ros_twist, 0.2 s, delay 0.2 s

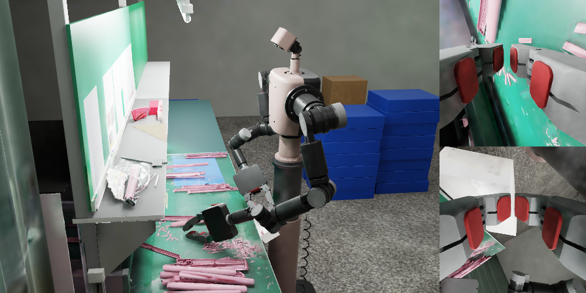R 108 88 15, -33 69 -65, -87 4 48, 9. L 498 184 17, 64 -56 -52, -33 40 -85, 22. Camera 533 1834 1027, -10 -93 -34, -99 11 0

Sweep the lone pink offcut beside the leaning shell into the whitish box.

right_twist: {linear: {x: 0.000, y: 0.000, z: 0.000}, angular: {x: 0.00, y: 0.00, z: 0.00}}
right_gripper: {position: 0.009}
left_twist: {linear: {x: -0.013, y: -0.018, z: 0.001}, angular: {x: -0.02, y: 0.01, z: -0.14}}
left_gripper: {position: 0.022}
